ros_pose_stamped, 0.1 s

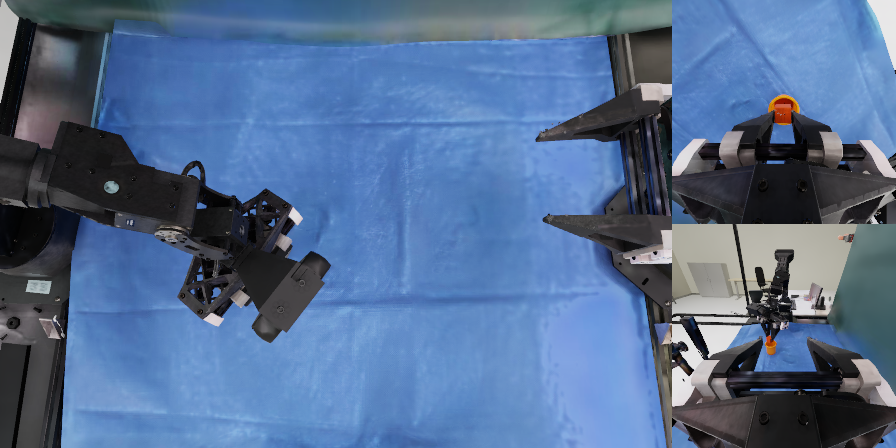R -3 -179 290, 0 100 -2, 100 0 3, 69. L -68 113 110, -15 -20 -97, -80 59 1, 24. Camera -143 5 680, 24 4 -97, 1 -100 -4
right_pose: {position: {x: -0.0031, y: -0.1791, z: 0.2899}, orientation: {x: -0.499, y: -0.511, z: -0.503, w: 0.487}}
right_gripper: {position: 0.0694}
left_pose: {position: {x: -0.0685, y: 0.1128, z: 0.1101}, orientation: {x: 0.448, y: -0.885, z: 0.055, w: 0.115}}
left_gripper: {position: 0.0236}

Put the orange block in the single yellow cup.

right_pose: {position: {x: -0.0034, y: -0.1792, z: 0.2899}, orientation: {x: -0.498, y: -0.511, z: -0.503, w: 0.488}}
left_pose: {position: {x: -0.0724, y: 0.1164, z: 0.0882}, orientation: {x: 0.447, y: -0.886, z: 0.050, w: 0.113}}
left_gripper: {position: 0.0124}
